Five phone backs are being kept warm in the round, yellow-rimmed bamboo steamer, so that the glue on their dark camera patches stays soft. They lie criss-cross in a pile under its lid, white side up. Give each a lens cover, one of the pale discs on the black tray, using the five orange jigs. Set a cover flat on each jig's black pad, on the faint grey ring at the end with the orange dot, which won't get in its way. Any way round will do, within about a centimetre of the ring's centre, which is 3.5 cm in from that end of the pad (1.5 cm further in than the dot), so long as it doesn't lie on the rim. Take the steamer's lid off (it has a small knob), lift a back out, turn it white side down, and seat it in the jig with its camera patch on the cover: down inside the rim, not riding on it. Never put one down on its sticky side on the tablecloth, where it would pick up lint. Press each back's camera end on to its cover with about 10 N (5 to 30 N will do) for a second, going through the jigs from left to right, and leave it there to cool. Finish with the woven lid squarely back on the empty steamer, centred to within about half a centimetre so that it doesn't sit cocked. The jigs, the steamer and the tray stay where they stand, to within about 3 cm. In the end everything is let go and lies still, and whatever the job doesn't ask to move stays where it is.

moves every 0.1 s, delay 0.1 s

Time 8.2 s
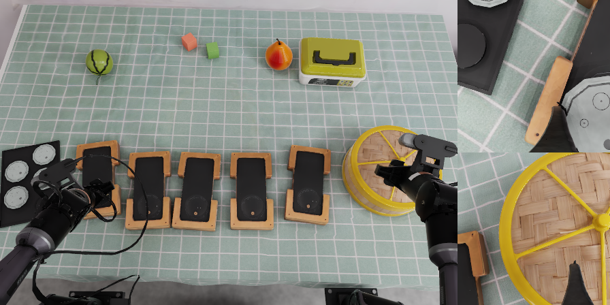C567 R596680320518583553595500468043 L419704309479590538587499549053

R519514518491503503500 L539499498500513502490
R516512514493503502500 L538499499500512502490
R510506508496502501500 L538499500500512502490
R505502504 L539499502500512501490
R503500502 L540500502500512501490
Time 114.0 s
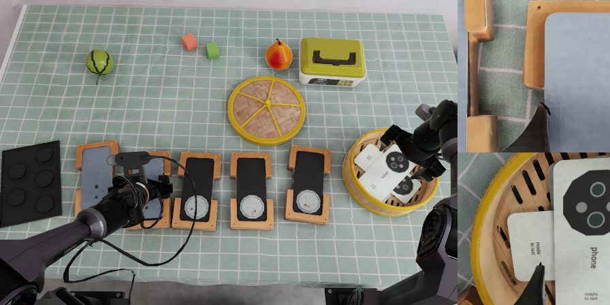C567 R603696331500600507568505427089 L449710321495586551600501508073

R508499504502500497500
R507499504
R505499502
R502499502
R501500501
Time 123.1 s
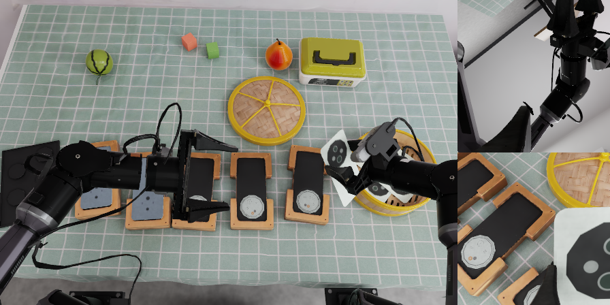C567 R555667319444567549566500575073 L502638297597525504512441580094

R465468487518484498490 L501489497503501497500
R466468486518485499490 L501490497503501497500
R467467486519485499490 L500490497502501497500
R467467485519486500490 L500493497
R468467484519486500490 L500495498
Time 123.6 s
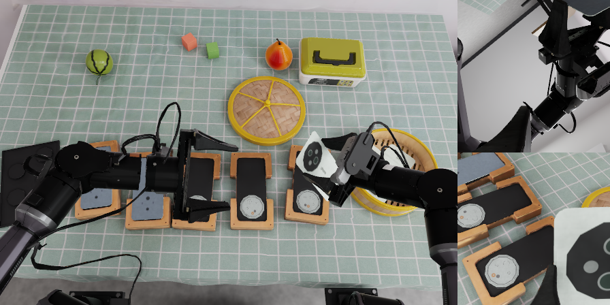C567 R540657314433557548547483586073 L502636297597523504511440579094

R469467483519487501490 L500497498
R469467482518487501490
R470467481518487502490
R471466480518487503490
R471464480519487503490
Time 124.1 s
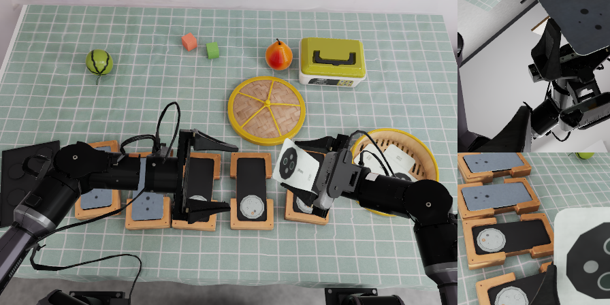C567 R528650308424548544532468589073 L502635296597522503511439579094

R472464478519488504490
R472463478519488504490
R474461477519489505490
R477463478518490505490
R484467483515492505490
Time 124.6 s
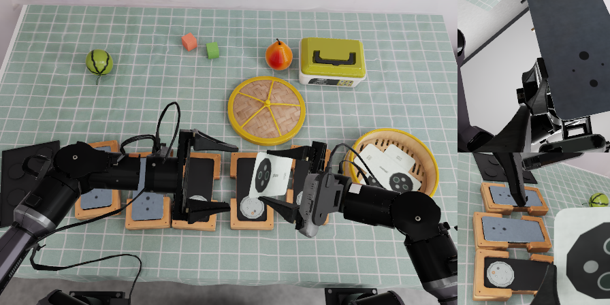C567 R515641298414536536516451586073 L502635296597522503511439579094

R488470486513494505490
R490472487512495505490
R491473488511496505490
R492474489511496504490
R495476491509497504490
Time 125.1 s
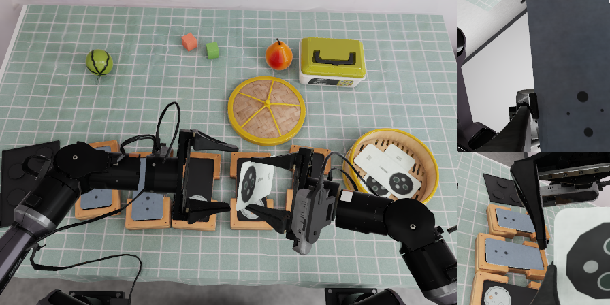C567 R509636294410530531510444582073 L502635296597522503511439579094

R497477492509498503490
R497478492508498503490
R497478492508498504490
R497478492508498504490
R498478493508498504490
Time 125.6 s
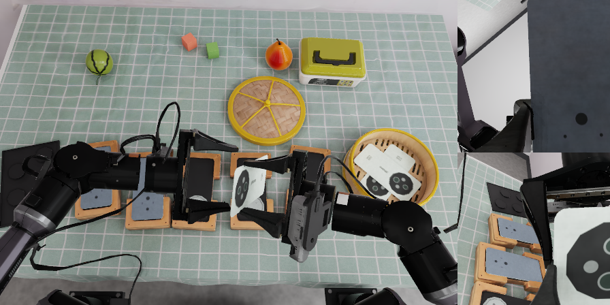C567 R507634292408527529508441581073 L502635296597522503511439579094

R500480494507499503490
R502481496507500503490
R502483497506501503490
R502483497506501502490
R503484497505501502490
